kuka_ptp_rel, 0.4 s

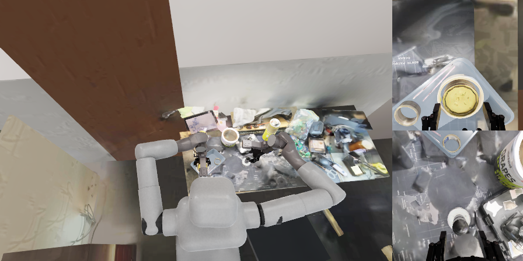R joints 88 81 -99 -105 26 27 64, 370 -306 119, 7 33 -94, 98 -20 0, 51. L joints -100 7 124 -81 -10 -26 -60, 363 0 57, -14 1 -99, 3 100 1, 68. Camera -94 43 1344, 49 -1 -87, -7 -100 -2

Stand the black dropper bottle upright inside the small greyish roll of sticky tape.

R: PTP_REL {A1 -1.01, A2 -0.96, A3 -0.55, A4 0.41, A5 0.40, A6 -0.16, A7 -1.83}
R: GRIP(49.8)
L: PTP_REL {A1 -2.59, A2 0.86, A3 -1.19, A4 -1.42, A5 -2.47, A6 -0.37, A7 -2.13}
L: GRIP(67.6)
